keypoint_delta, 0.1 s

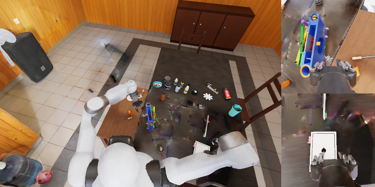R 536 1103 298, 10 97 24, 92 1 -40, 55. L 23 1084 673, 27 94 -20, -95 22 -24, 35. Camera 1162, 2 77 63, 100 -2 0

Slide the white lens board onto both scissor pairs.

R501505501504501498496501501 L500500500496502499504500501
